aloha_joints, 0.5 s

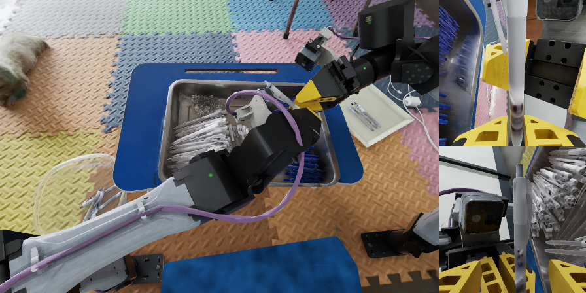R joints 36 107 114 -48 -65 38, 266 -21 154, -27 92 -27, 32 -18 -93, 47. L joints -68 89 84 -8 -17 -87, 231 -33 143, 63 -75 -21, 4 -24 97, 7. Camera 20 170 474, 45 -8 -89, -9 -99 5
[-1.179, 1.545, 1.469, -0.145, -0.302, -1.519, 0.08, 0.624, 1.859, 1.996, -0.835, -1.137, 0.663, 0.51]

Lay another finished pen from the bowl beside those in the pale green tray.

[-1.179, 1.545, 1.469, -0.145, -0.302, -1.519, 0.00, 0.628, 1.865, 1.992, -0.818, -1.131, 0.675, 0.52]
